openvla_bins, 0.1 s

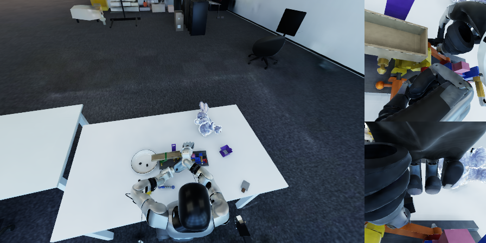R 32 205 1069, -3 63 77, -4 77 -64, 9, tips 8 -85 131, 7 -107 130, 13 -77 86, 27 -80 86, 39 -82 70. L 12 266 1023, 28 -13 95, 87 -39 -30, 15, tips 9 79 132, 5 107 131, 10 78 86, 25 81 82, 38 84 71. Camera 1011, 2 -66 -75

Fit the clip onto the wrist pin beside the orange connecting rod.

127 128 128 128 128 128 0 128 128 128 128 128 128 128 128 128 128 128 128 128 128 128 128 128 128 128 128 128 0 128 128 128 128 128 128 128 128 128 128 128 128 128 128 128
